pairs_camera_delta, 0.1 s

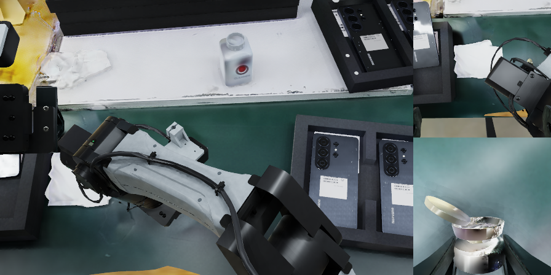R -53 102 798, 32 27 91, 76 50 -42, 37. L -219 -14 546, 7 4 100, 100 -2 -7, 98. Camera 764, -7 -49 -87

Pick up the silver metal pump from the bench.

R: position x=+6 y=-8 z=-10 rotation rx=+3.1 ry=-1.0 rz=-2.3 grip=-7 | L: position x=+5 y=-2 z=+1 rotation rx=-0.3 ry=+1.2 rz=+0.3 grip=+1
